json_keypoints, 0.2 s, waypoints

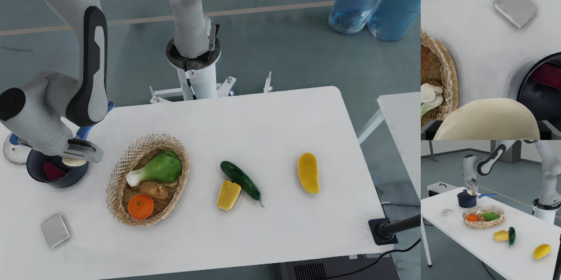R 639 -143 160, -1 1 -100, 4 -100 -1, 71. Camera 836 356 895, -42 -16 -89, -26 96 -5
{"arm": {"points": [639.9, -144.1, 279.9, 637.1, -97.7, 160.3, 640.9, -188.3, 159.5]}}

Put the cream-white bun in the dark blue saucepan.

{"arm": {"points": [625.1, -233.0, 276.8, 636.0, -190.9, 157.0, 614.3, -273.7, 156.5]}}
